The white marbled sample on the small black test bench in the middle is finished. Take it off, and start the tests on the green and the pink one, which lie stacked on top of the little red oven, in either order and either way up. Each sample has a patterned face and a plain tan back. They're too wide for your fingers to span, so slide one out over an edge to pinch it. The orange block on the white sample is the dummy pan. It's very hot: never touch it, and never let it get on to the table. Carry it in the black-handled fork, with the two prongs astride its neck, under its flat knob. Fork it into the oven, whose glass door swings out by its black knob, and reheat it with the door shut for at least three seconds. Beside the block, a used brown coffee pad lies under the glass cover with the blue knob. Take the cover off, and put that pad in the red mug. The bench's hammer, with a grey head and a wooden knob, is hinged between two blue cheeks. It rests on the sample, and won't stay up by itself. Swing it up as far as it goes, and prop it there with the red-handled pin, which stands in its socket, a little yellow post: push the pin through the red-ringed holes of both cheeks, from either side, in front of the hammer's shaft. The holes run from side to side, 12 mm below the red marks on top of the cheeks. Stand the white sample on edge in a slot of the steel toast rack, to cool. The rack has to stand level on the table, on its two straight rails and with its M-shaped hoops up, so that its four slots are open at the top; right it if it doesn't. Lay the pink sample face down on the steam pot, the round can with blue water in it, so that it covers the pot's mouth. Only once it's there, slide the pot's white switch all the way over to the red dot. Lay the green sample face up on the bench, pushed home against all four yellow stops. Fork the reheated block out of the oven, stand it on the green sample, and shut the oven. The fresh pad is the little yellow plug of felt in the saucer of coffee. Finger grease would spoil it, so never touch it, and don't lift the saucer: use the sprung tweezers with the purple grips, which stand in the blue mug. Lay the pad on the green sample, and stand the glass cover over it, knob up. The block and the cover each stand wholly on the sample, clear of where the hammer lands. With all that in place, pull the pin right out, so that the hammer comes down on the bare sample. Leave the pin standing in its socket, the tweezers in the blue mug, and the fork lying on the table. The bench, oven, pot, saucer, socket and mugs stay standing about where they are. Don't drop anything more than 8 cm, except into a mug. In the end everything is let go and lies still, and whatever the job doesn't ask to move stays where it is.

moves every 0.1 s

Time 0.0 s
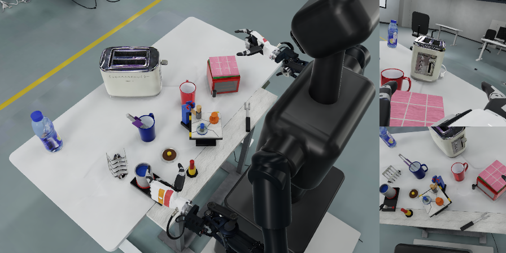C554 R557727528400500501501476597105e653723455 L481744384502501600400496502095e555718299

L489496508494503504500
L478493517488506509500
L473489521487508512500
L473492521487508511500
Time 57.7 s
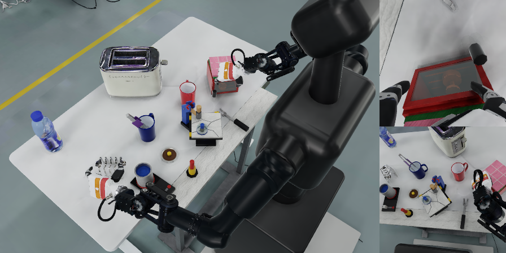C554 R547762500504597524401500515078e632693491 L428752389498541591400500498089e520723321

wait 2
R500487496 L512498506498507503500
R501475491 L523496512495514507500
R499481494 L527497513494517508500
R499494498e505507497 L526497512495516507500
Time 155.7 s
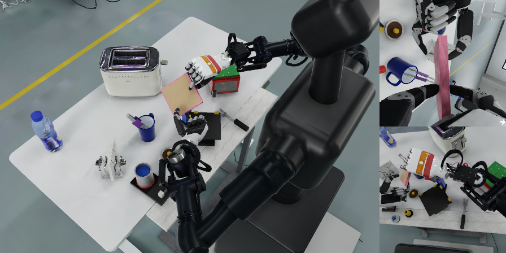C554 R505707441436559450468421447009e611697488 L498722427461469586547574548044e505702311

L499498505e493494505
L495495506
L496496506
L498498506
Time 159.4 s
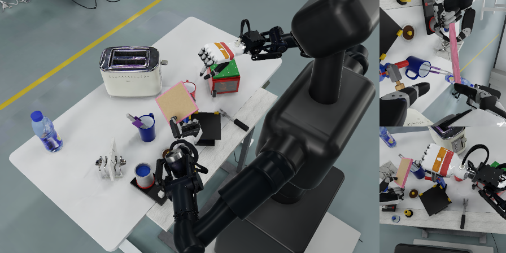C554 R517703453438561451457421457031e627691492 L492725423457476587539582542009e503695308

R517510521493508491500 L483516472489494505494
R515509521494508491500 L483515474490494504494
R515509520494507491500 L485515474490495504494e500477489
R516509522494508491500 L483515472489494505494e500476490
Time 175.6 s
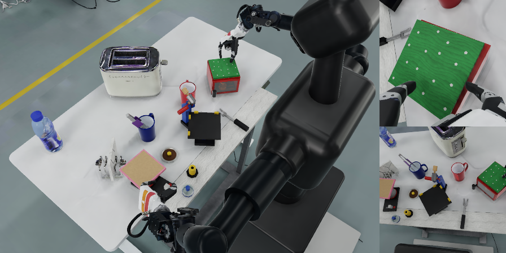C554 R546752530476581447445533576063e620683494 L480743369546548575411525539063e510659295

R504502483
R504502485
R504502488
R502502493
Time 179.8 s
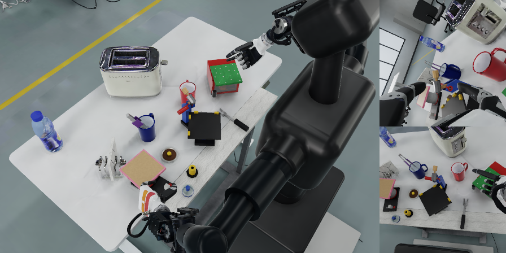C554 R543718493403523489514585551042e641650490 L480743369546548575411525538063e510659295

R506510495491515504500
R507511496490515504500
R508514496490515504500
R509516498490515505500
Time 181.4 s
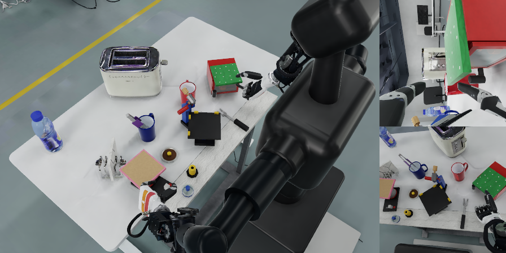C554 R556751495415512551511599496042e634668495 L480743369546548575411525538063e510659295

R498510503499502500500
R493507505
R492506504499501501500
R494505504
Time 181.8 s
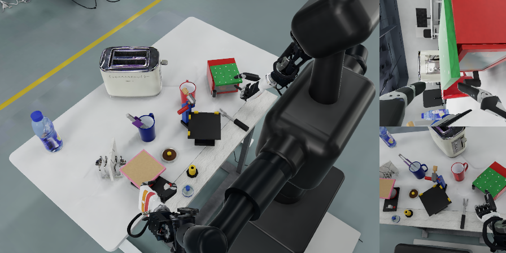C554 R555754496416512552511599495041e632671496 L480743369546548575411525538063e510659295

R495504504
R494503504
R494504503499501500500
R495504503
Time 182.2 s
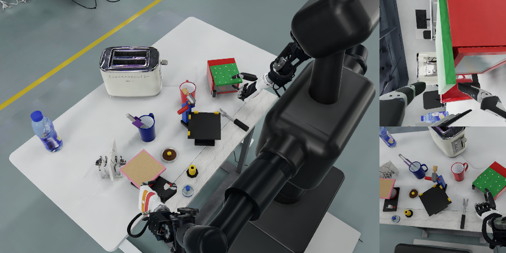C554 R553756498416512553510599494041e630672496 L480743369546548575411525538063e510659295

R497502501
hold
hold
hold
R495501501500499501500
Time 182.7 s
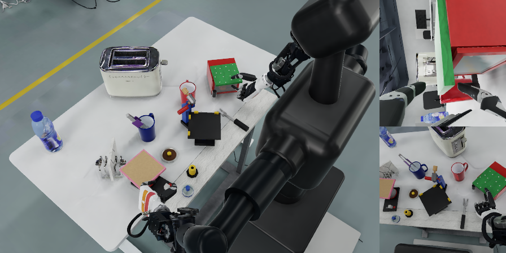C554 R552756498416512553510599494041e630672496 L480743369546548575411525538063e510659295

R492501502500498501500
R492501502500498500500
R495500502
R494499503
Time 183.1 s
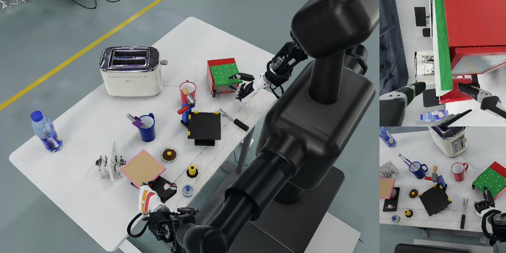C554 R550757499415512551511599493041e628673496 L480743369546548575411525538063e510659295

R493499504
R492499504
R492499504
R495499502501499501461
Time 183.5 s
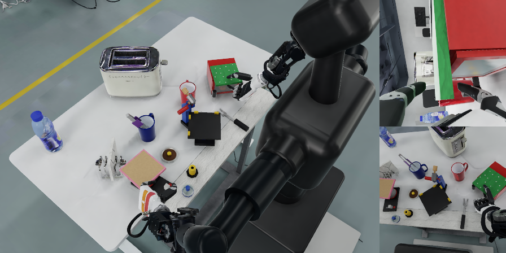C554 R547757500415512551510599494025e627673496 L480743369546548575411525538063e510659295

R497498501501499501461
R499499500500500500495
R500500500500500500495
R499500500500500500495
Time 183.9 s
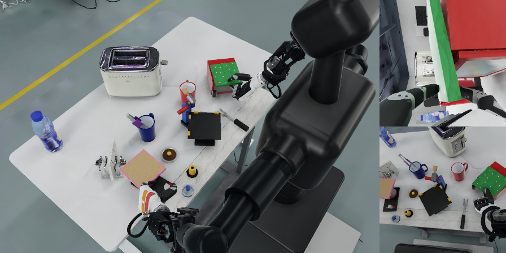C554 R547757500415512551510599494009e627672496 L480743369546548575411525538063e510659295

R499499500
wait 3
R500488500
R500476500
R504478501500492501495
R510488499500485500495
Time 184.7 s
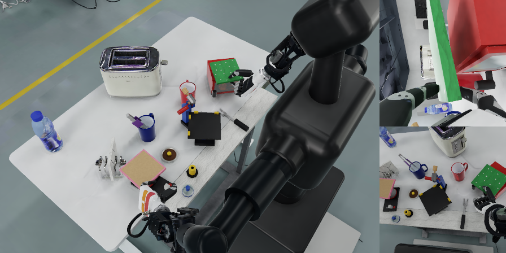C554 R548751498411513543511599494009e631668495 L480743369546548575411525538064e510659295

R515496498500483499495
R512498496500482500495
R509499493500483499495
R507499490500483499495
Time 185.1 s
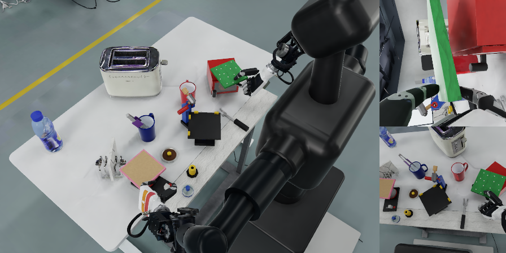C554 R553751494403514517514599496009e637664494 L480743369546548575411525538064e510659295

R503499485499482500495
R502499483499482500495
R498499480500482500495e499503500
R496499477500482500495e496504501
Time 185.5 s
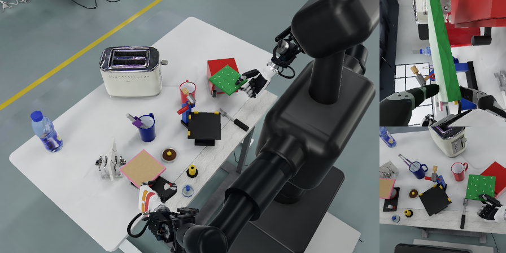C554 R553750486402515490515599499009e636663495 L480743369546548575411525538064e510659295

R495500472499482499495
R493500470499481499495
R489499469499482500495
R488499468499483500495
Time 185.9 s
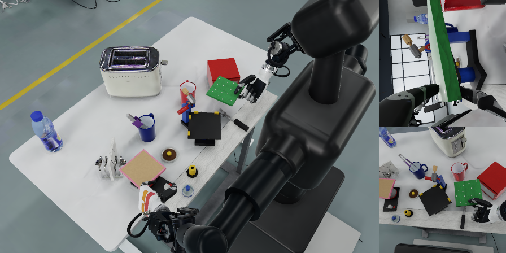C554 R551751473408516464517598501009e630664495 L480743369546548575411525538064e510659295

R492499478500488500495
R490499478500489501495
R488499471499487500495
R488498472499488500495
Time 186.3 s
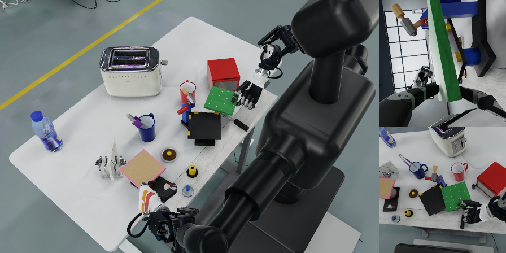C554 R547751462416516449517598503009e622666496 L480743369546548575411525538064e510659295

R487498474500488500495
R486499470500487500495
R484499468500487501495
R491500481500493500495
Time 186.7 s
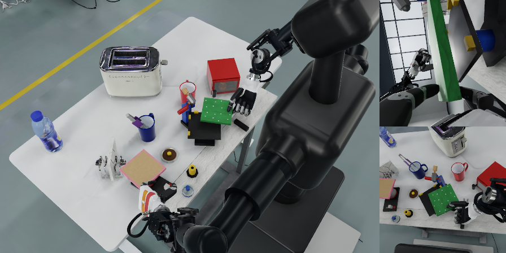C554 R542751450425516436517598505009e613667494 L480743369546548575411525538064e510659295

R492502485500495500495
R491503483500494500495
R491503481499493500495
R493503486500494500495
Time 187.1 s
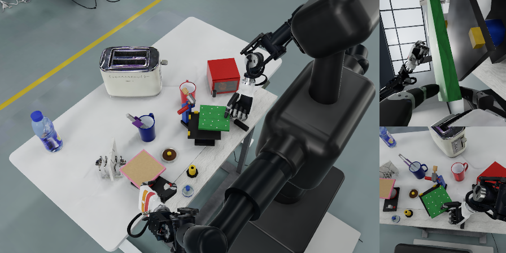C554 R539752444431517430518598506009e606669493 L480743369546548575411525538064e510659295

R494502490500496501495e484498494
R497504495e487497495
R498507500
R499507501
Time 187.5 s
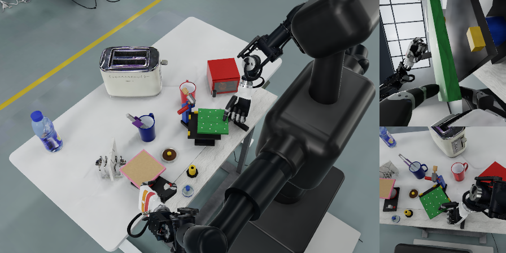C554 R537754442433516428517598506009e602669491 L480743369546548575411525538064e510659295

R500507500
R500508499
R500508499
R500505500e493498497
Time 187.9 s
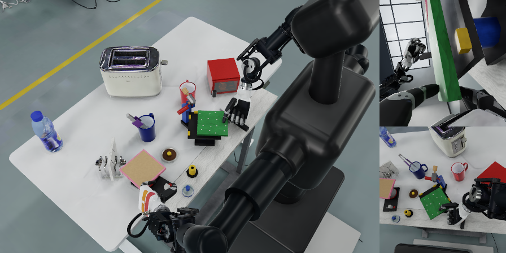C554 R538757441432516428517598506009e601671491 L480743369546548575411525538064e510659295

R501502500e494496497
hold
hold
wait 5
R500503500501500500495
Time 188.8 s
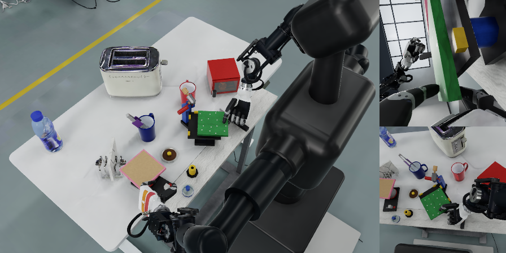C554 R538758442432516428516598506009e600670490 L480743369546548575411525538064e510659295

R501505500502500499495
R502507500502500499495
R502507500503500499495
R502508500
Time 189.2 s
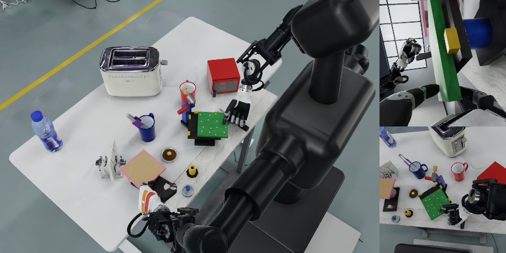C554 R538760442432519429517598509009e599670490 L480743369546548575411525538064e510659295

R501507500
R501507500e493501497
R500500500
R500500500500500500495
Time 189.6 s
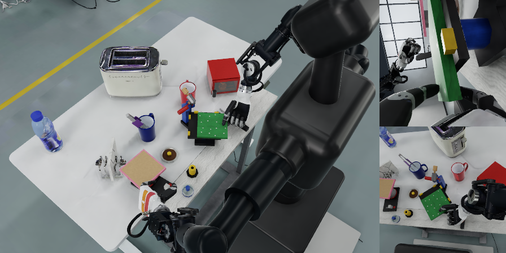C554 R537760441432518429517598509009e597670489 L480743369546548575411525538064e510659295

hold
hold
R500501501500500500529
R500501501500500500529
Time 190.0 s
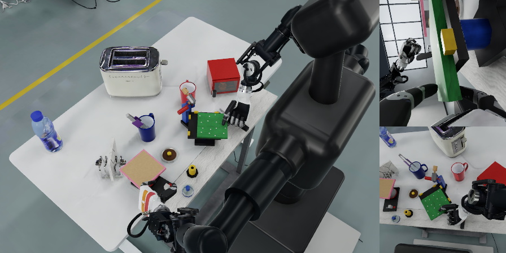C554 R537760441432518429516598509019e597670489 L480743369546548575411525538064e510659295

R501501500500500500517
R501501500500500500505
hold
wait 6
R508500499
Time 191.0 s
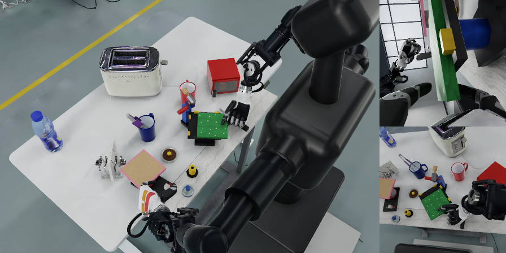C554 R538760441432518429516598509027e598670490 L480743369546548575411525538064e510659295

R516500499
R521500498
R520500497
R508496488500500499470
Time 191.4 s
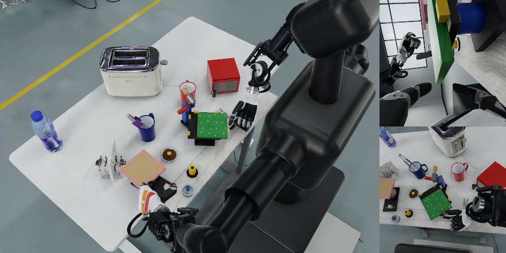C554 R545760440432518429517598509018e601669491 L480743369546548575411525538064e510659295

R498492481500500499470
R494491483500499500495
R491496493
R488499499
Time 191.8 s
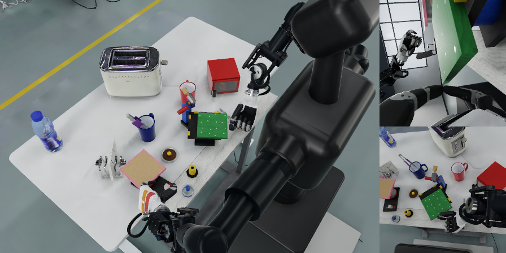C554 R542758435433518428517598509000e599668490 L480743369546548575411525538064e510659295

R487500501
R489499502
R491499502
R492500502
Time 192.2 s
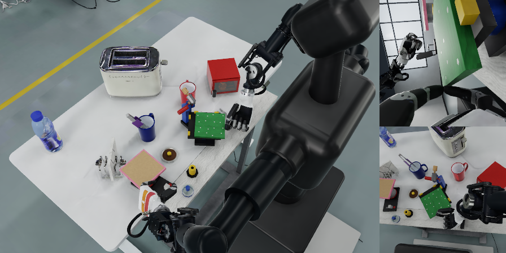C554 R538758435433518428517598509000e597669489 L480743369546548575411525538064e510659295

R492500502
R491500502
R493500501
R496500501
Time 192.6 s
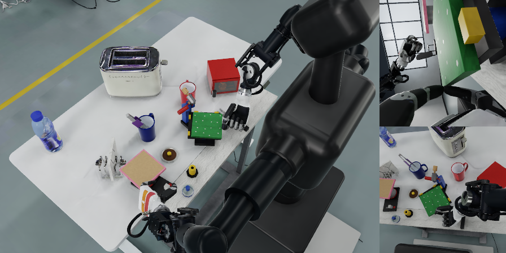C554 R536758435433518428517598509000e595669488 L480743369546548575411525538064e510659295

hold
hold
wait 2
R498499502
R496499505
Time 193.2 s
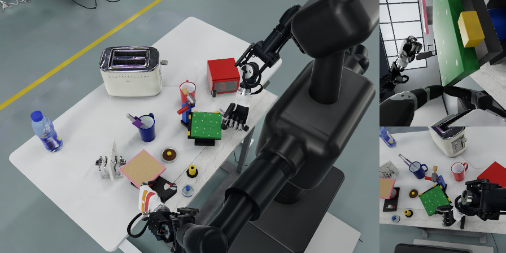C554 R535758436433519428517598509000e595669488 L480743369546548575411525538064e510659295

R495500504
R494500502
R496499500
R497499501
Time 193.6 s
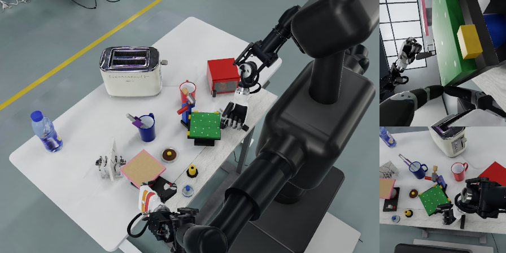C554 R534758437433519428518598509000e594669488 L480743369546548575411525538064e510659295

R498499501
R498499501
R498499501
R498499501
R498499501
R498499501
R498499502
R499499503
R499500502
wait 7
R510486501501499502500
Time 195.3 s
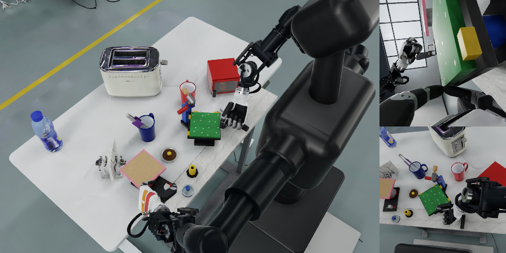C554 R535757437433518428517598509000e595668488 L480743369546548575411525538064e510659295

R521473501501497503500
R512462501502490505500
R496456503504485508500
R489460504505484509514
